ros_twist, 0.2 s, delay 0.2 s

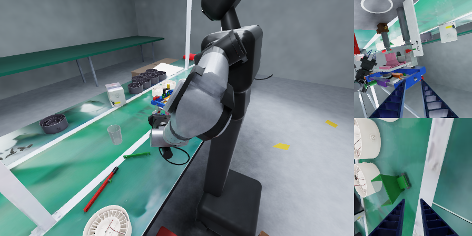R 360 -392 83, 59 -2 -80, -80 -14 -58, 29. L 264 210 192, 66 -69 -29, 75 64 18, 28. Camera -163 769 644, 41 -72 -56, -87 -50 0

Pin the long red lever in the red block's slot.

right_twist: {linear: {x: -0.088, y: -0.097, z: -0.025}, angular: {x: 0.22, y: 0.20, z: -0.45}}
right_gripper: {position: 0.029}
left_twist: {linear: {x: 0.000, y: 0.000, z: 0.000}, angular: {x: 0.00, y: 0.00, z: 0.00}}
left_gripper: {position: 0.027}
